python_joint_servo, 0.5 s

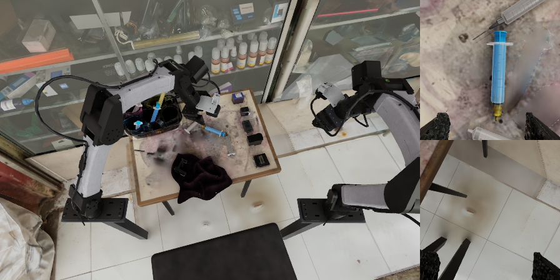R joints -2 73 63 -62 -15 -40, 269 -367 159, 30 24 -92, 63 -77 0, 69. L joints -42 129 111 -58 21 69, 329 28 81, -7 -41 -91, -92 38 -10, 57. Camera -182 1 837, 48 1 -88, 0 -100 -1
right.servo_j([-0.041, 1.279, 1.099, -1.087, -0.258, -0.699])
right.gripper.move(0.069)
left.servo_j([-0.731, 2.247, 1.941, -1.015, 0.358, 1.205])
left.gripper.move(0.057)

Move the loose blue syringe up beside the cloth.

left.servo_j([-0.719, 2.279, 1.980, -1.064, 0.422, 1.230])
